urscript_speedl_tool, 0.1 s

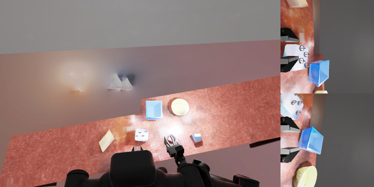R 179 1176 245, -33 31 89, 94 0 35, 33. L -24 1216 182, -6 32 95, 100 -1 7, 32. Camera 1344, 0 90 43, 100 0 0

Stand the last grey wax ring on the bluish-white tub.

halt
